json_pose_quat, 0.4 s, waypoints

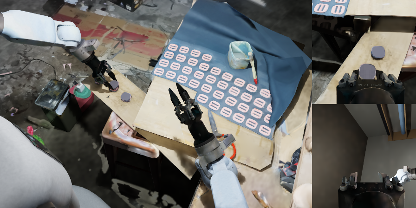R 504 -63 270, 23 86 46, 4 47 -88, 58. L 536 292 -41, 22 -48 -85, -91 -42 0, 44. Camera 74 -363 963, 42 37 -83, 66 -75 0
{"right": {"position": [0.504, -0.063, 0.270], "rotation": [0.851, -0.511, 0.090, -0.075], "gripper": 0.058}, "left": {"position": [0.536, 0.292, -0.041], "rotation": [0.146, 0.810, -0.519, 0.229], "gripper": 0.044}}

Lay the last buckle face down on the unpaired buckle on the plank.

{"right": {"position": [0.504, -0.063, 0.271]}, "left": {"position": [0.536, 0.296, -0.051], "rotation": [0.142, 0.814, -0.518, 0.222], "gripper": 0.027}}
